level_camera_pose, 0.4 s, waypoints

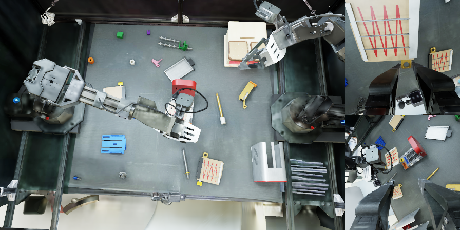R 200 684 339, -69 72 -5, 50 52 69, 40. L 18 898 171, 16 98 10, 93 -12 -34, 18. Camera 1035, -1 97 26, 100 1 0
R550671335431572495550552569040 L504725293516598510593488466018

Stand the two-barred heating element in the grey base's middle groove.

R528668361416552512552573546039 L512697330543585530588467466000
